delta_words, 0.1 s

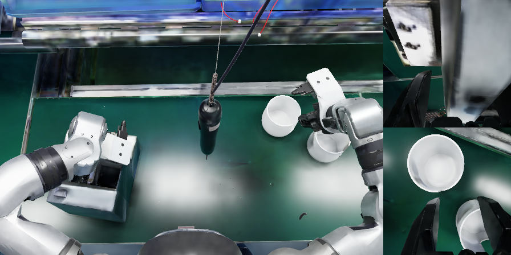R 249 750 323, -17 91 38, 92 0 39, 39. L -233 755 242, -36 93 4, -15 -2 -99, 55. Camera 868, 0 93 37, 100 0 0

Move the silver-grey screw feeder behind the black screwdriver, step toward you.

R right 0 tipaway 0 open 1 L down 2 near 1 tipaway 0 close 1
